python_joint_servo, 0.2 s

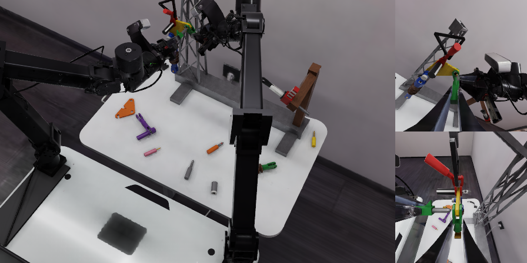R joints 28 129 145 -65 -48 -42, 416 48 369, 4 86 -51, 100 -5 0, 15. L joints -51 74 52 22 -44 -45, 351 76 390, 99 -11 -5, -5 -71 71, 12. Camera -399 -397 1233, 51 27 -82, 48 -88 0
right.servo_j([0.482, 2.248, 2.525, -1.141, -0.839, -0.726])
right.gripper.move(0.015)
left.servo_j([-0.888, 1.291, 0.904, 0.380, -0.776, -0.783])
left.gripper.move(0.012)

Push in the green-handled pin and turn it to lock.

right.gripper.move(0.000)
left.servo_j([-0.884, 1.290, 0.897, 0.381, -0.772, -0.783])
left.gripper.move(0.000)
